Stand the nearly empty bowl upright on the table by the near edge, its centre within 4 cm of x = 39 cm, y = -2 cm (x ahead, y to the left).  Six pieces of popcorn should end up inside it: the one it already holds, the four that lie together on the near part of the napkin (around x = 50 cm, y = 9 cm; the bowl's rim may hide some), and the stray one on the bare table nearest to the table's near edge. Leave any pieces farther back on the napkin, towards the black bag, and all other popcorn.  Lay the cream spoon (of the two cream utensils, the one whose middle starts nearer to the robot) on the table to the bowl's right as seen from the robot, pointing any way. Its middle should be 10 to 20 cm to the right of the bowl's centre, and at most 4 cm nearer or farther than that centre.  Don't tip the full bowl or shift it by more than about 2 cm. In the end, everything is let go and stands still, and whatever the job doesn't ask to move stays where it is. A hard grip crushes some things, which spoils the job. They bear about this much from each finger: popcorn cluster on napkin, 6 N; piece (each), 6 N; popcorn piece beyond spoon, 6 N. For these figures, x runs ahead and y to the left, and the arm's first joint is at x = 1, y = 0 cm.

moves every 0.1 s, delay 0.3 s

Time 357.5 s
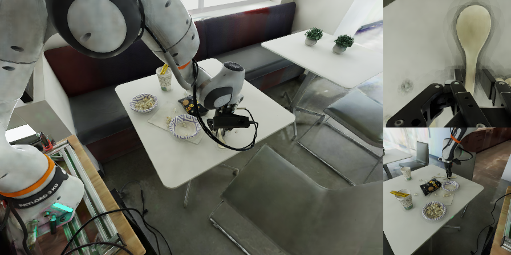C550 R540664374500600500400500497030e462523328

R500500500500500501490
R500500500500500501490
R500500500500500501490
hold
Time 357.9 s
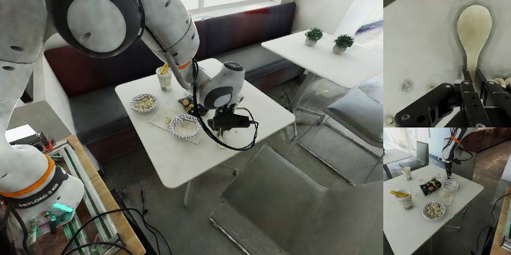C550 R540664373500600500400500497011e462523327

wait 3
R499493501
R499486501
R499470501
R499455501
R498460500
R496470499
R493484498
R491494498
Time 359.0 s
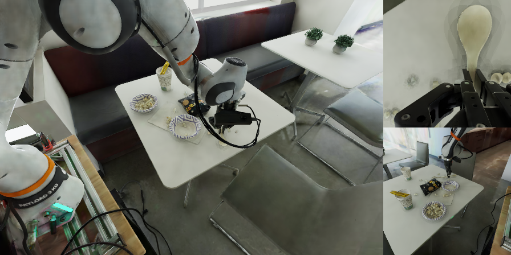C550 R541659374500600500400500498011e461521327

R491498498
R491497498
R493496498
R496495499
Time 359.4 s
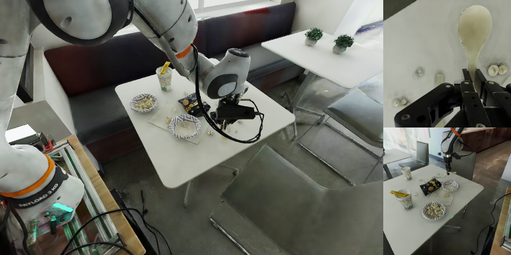C550 R541654374500600499400500498011e459518326

R498495499
R499497500
hold
hold
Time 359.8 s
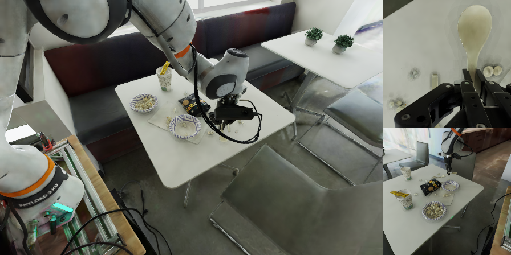C550 R540653374500600499400500497011e459517325

hold
hold
R501501501
R501501501
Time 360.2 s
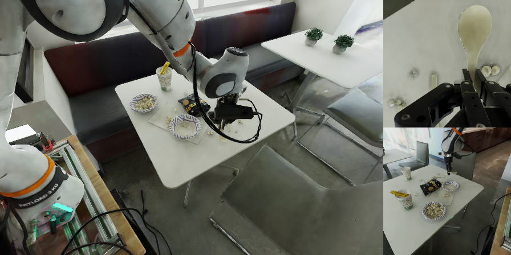C550 R539653373499600499400499498011e458516325

R501501501
R501501501
R501501501
R501501501
R502501501
R502501501
R502501501
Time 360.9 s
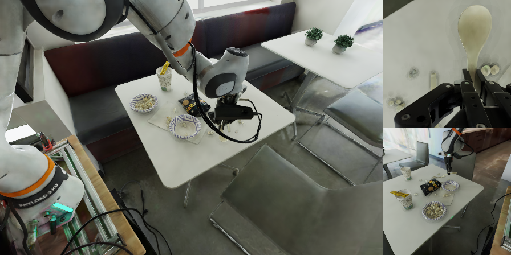C550 R539653373499600500400499497011e458516325

R502501501
R502501501
R491501491500504499490
R481501481500507499490
R470500471500511499490
R463496464500513499490
R461492464500514499490
R459490463500514498490
R458489463499514498490
R459490464499514498490
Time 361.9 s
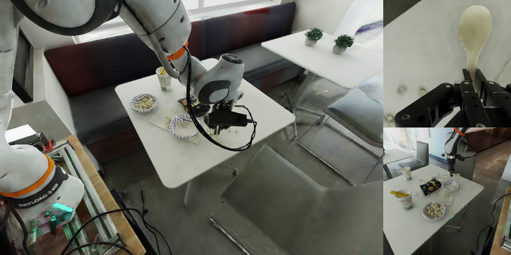C550 R533655367498600500400498505011e456513323

R458490464500514498490
R458490464500515498490
R460490465500514498490
R459490464500514498490
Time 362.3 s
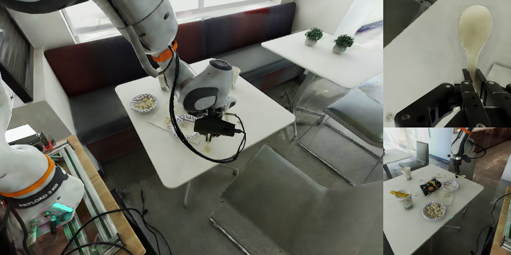C550 R522655356498600500402498518011e451506319

R459491464500514498490
R461492466500514498490
R464499469500514498490
R468504473500513498490
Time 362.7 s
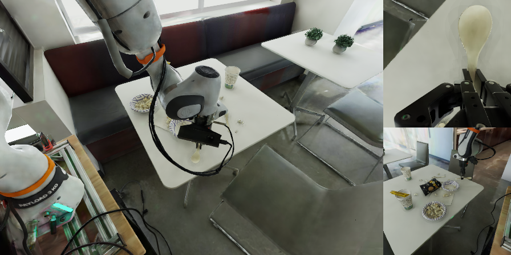C550 R512654348498600500404498528011e446501317

R473508477500512498490
R478509481500511498490
R486504487500508498490
R492506493500506498490
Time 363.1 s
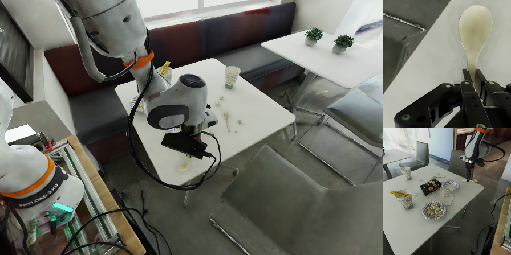C550 R502657338498600500408498540011e443498314

R496507496500505498490
R498509498500504498490
R499511498500504498490
R499512498500504498490
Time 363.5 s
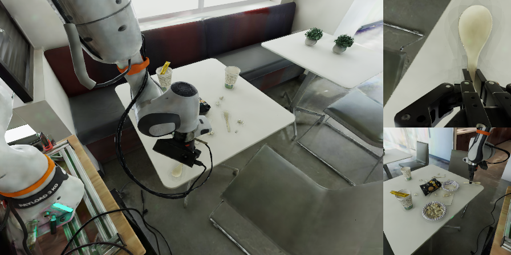C550 R498659335498600500410499544011e443498314

R499512499500504499490
R500510499500504499490
R501508500500503499490
R502506501500503498490
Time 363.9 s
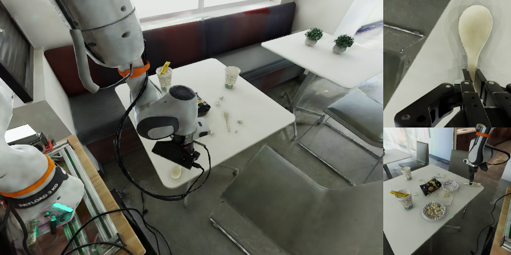C550 R497661335499600500411499545011e445499315

R503504501500503498490
R503503501500503498490
R503502501
R503501501
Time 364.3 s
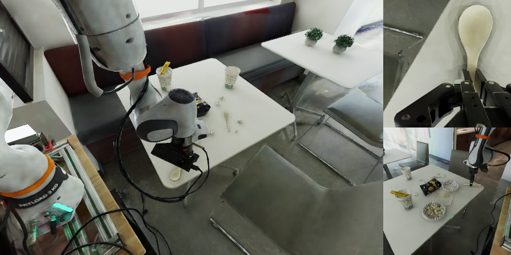C550 R497664334499600500411499546011e446501315

R503501501
R502501501
hold
hold
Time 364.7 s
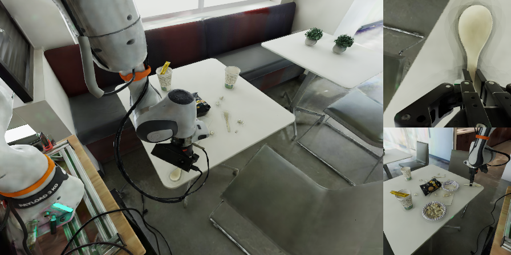C550 R497664334499600500412499547011e446501315

hold
hold
R501500500500499500522
R501500500500499500522
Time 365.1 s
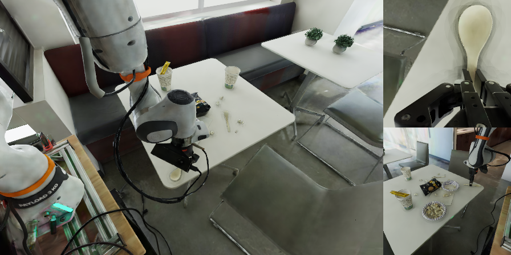C550 R497664334500600500413500549011e447501316

R501500500500499500522
R501500500500499500511
hold
hold
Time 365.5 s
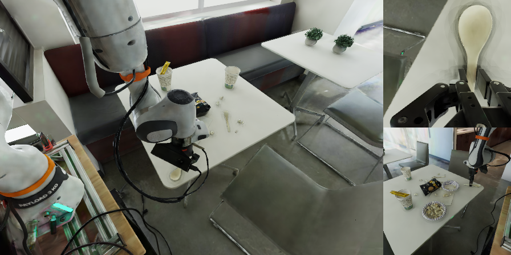C550 R497664334500600500412500548030e447501316

hold
hold
hold
hold
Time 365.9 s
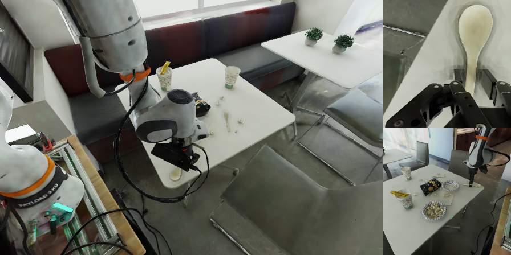C550 R498664334500600500412500548032e447501316

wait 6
R499489501
R499479502501501501500
R499472504504507504500
R498467506508513507500
R498466509511518509500
R498468511512519510500
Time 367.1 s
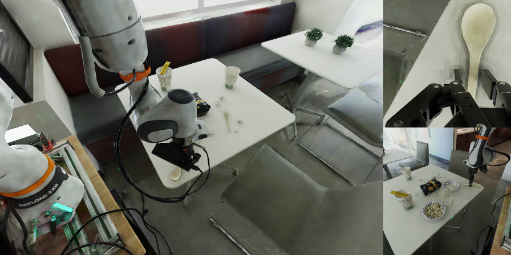C550 R498663335500600501413500549032e446500314

R497472515513519510500
R496475519513519510500
R497479523514518510500
R497481525514518511500
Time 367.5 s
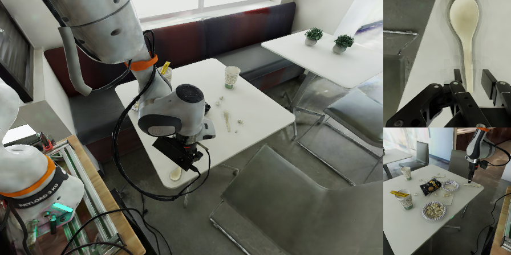C550 R500656337495599510423490563032e443497309

R498483527514518511500
R499484528515519510500
R500487529515519510500
R501490530515519510500
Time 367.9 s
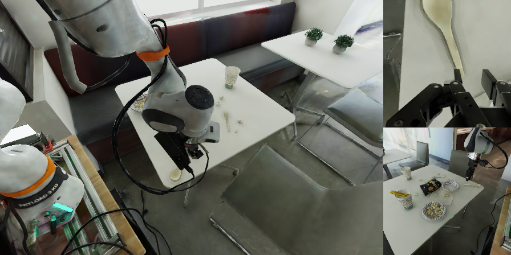C550 R500651342489597523439475575032e442496305

R501494529514517510500
R501497528513516509500
R501499525512513508500
R500499520510509505500
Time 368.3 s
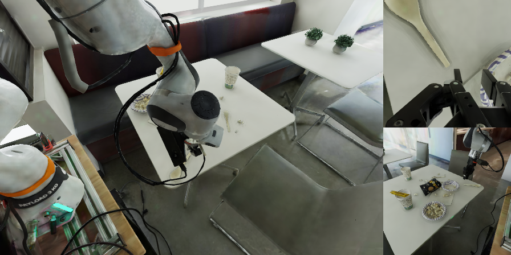C550 R502648348488592537458461582032e443496304

R499499518509508505500
R499499518508507504500
R499499519509508504500
R500499519509508504500
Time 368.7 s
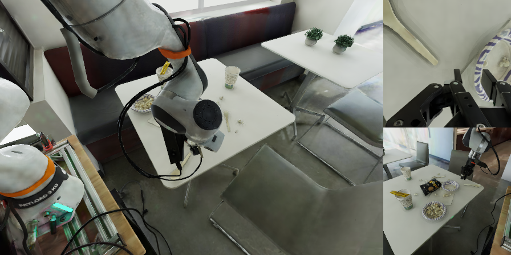C550 R503649353488588547473452583032e446498303

R500499518509507504500
R499498514507505503500
R499497512506503502500
R498496511505501501500
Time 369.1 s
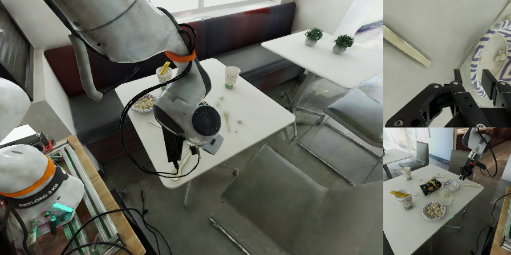C550 R503649356489585552481447583032e447499302

R497496510505500501500
R497496510505500501500
R497496509504500501500
R498497507503500500500
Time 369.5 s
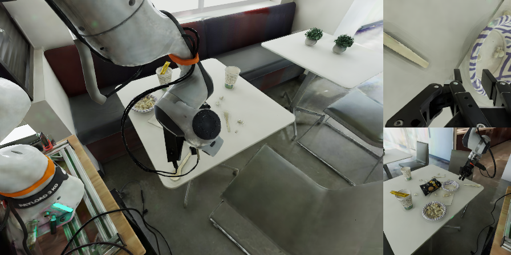C550 R503650356489584553484446582032e448500302

R499498505
R499499502
hold
hold
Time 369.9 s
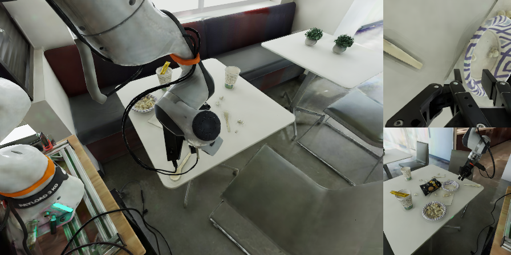C550 R503649358489582556484443581032e448500302

hold
R499507505
R499514510
R499514510
R500518511
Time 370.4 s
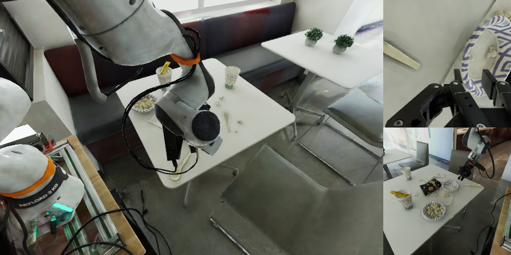C550 R503649359489582556484442580032e449500302

R502520510
R503520510
R503517508497500498500
R503515506497500498500
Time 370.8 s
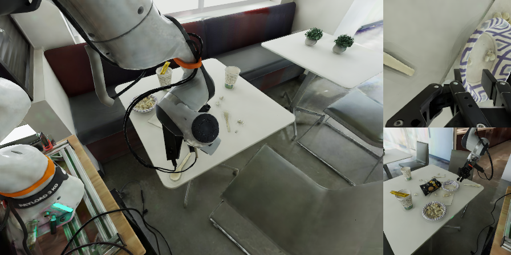C550 R502651362487580558484441579032e451502302

R503514505497501498500
R503513505497501498500
R502512503497501498500
R502512503497500498500
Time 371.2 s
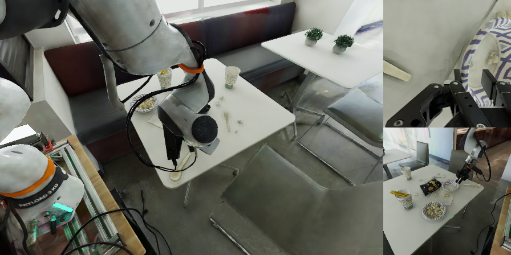C550 R501655364487580558484440579032e454505303

R501512502497500498500
R501511502497500498500
R502510502497501498500
R502508501497501498500
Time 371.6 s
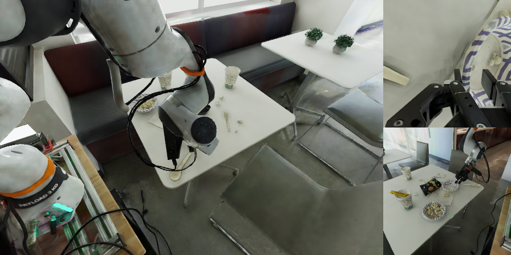C550 R501657366487580558484440579032e456506303

R502507500497501498500
R502506499497500498500
R502505499496500498500
R503505499496500498500
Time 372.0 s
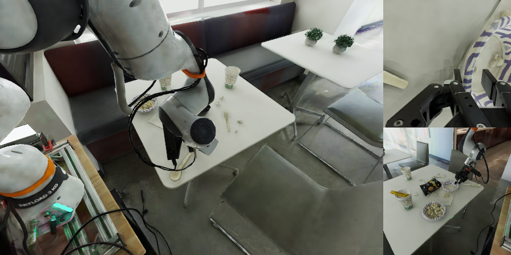C550 R501659367487580559485440578032e457507303

R502504499497500499500
R501503499
R500502499
R501501498
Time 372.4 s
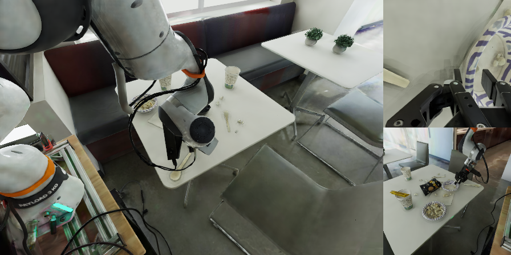C550 R501659367488581557484441579032e457508304

R501501498
hold
hold
hold
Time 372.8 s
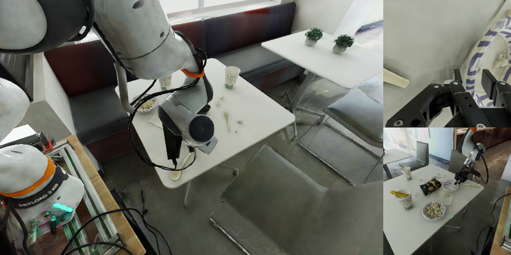C550 R501660367489582557483442580032e457508304

hold
hold
hold
hold
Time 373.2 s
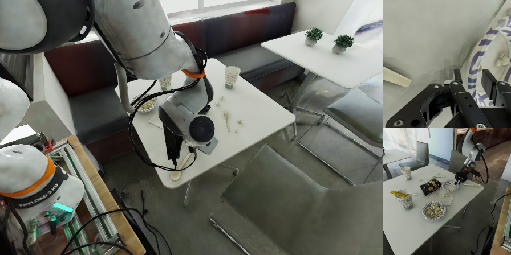C550 R502660366489582556484443580032e458508304

R499499499500500500468
R499499500500500500468
R499499500500500500471
R499499500500500500481
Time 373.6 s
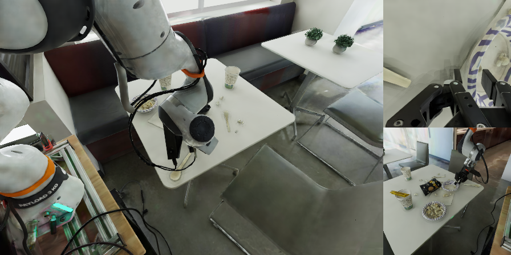C550 R502660366489582556484443580030e458508304

R499499500500500500489
R499499500500500500489
R499499500500500500489
hold
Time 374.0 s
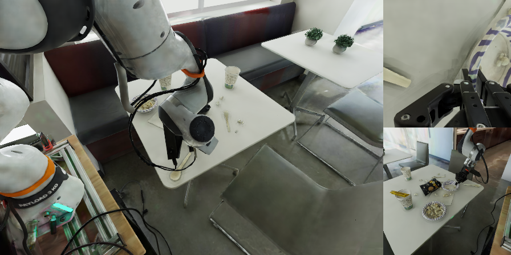C550 R502660366489582556484443580012e458508304

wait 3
R499495500
R499491500
R499482500
R499474500
R497476500
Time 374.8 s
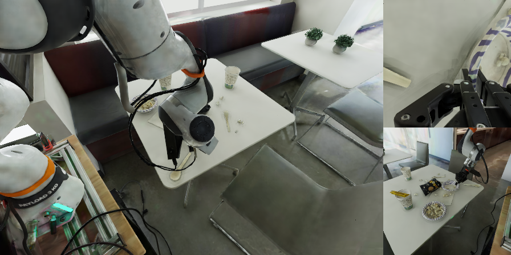C550 R502660366489582556484443580012e457508304

R494481499
R492488498
R492493498
R492495498
